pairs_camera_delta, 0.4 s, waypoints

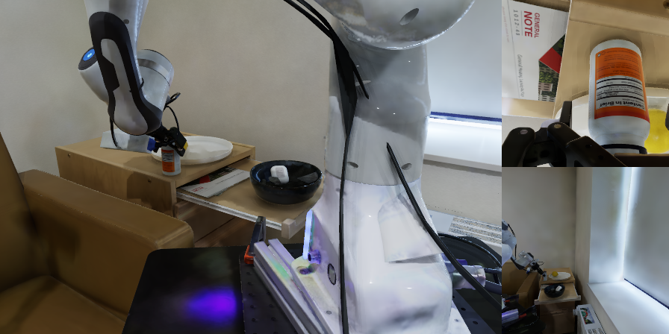R -219 -42 1027, 28 51 81, -91 -14 40, 77. Camera 412, 0 -94 -34

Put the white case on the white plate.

position x=+31 y=-63 z=-54 rotation rx=-5.6 ry=-7.6 rz=-2.1 grip=-1
